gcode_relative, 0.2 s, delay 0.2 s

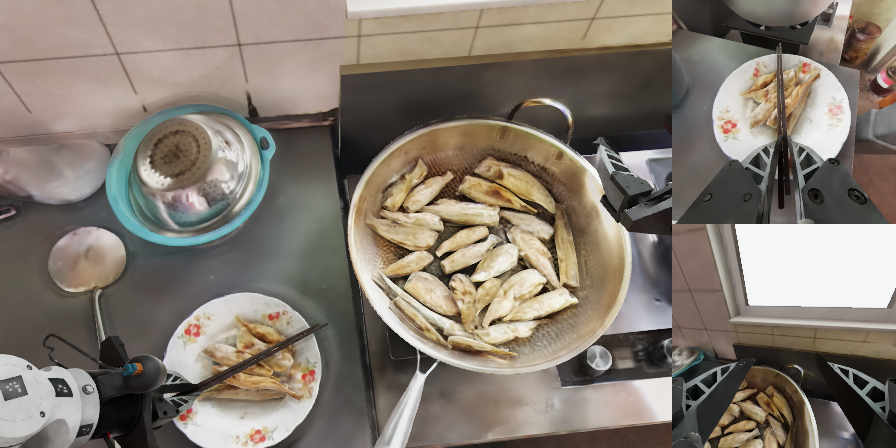R 461 -297 287, 93 27 -24, 27 -96 -2, 82. L 258 192 56, 24 -51 -82, -90 -43 0, 12. Camera 113 21 801, 44 -1 -90, -2 -100 0

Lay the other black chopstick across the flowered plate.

T2 G91 G1 X0.2 Y0.7 Z-0.3 A0.0 B0.0 C0.0 S0.0
